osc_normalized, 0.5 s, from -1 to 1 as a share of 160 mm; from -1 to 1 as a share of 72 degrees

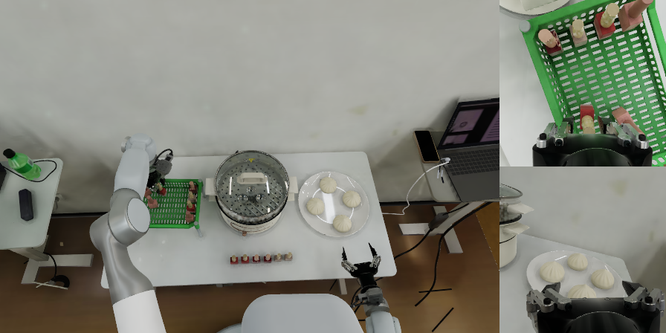R 389 -383 174, 95 -2 -32, 7 -96 25, 90. L 648 366 163, 1 0 -100, -92 38 -1, 39. Camera 76 37 1348, 49 -3 -87, -3 -100 1

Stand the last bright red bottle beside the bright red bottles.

[0.000, 0.000, 0.000, 0.000, 0.000, 0.000, -1.00, -0.001, 0.003, -0.051, 0.000, 0.000, 0.000, 0.13]
